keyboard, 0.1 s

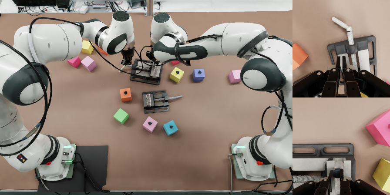R 51 949 595, -2 100 -2, 98 2 -20, 15. L -109 908 568, 0 100 0, 41 0 91, 7. Camera 1035, -1 93 36, 100 1 0

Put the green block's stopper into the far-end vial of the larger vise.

L> x1
